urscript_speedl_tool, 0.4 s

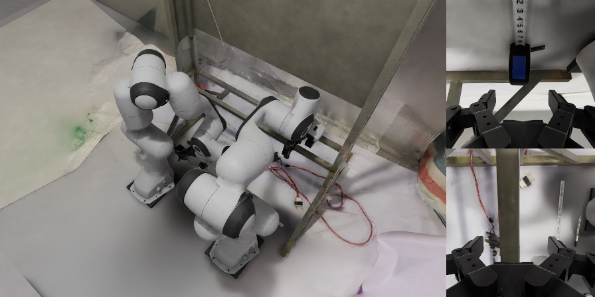R 280 1056 746, 2 100 3, -63 3 -78, 85. L -196 1294 924, -65 57 50, -63 -2 -78, 70. Camera 1383, 0 82 58, 100 0 0

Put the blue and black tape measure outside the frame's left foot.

speedl(in_tool([0.000, 0.000, 0.000, 0.00, 0.00, 0.00]), a=5) # right
rq_move(0) # right
speedl(in_tool([0.001, -0.001, 0.000, 0.00, 0.00, 0.00]), a=5) # left
rq_move(45) # left
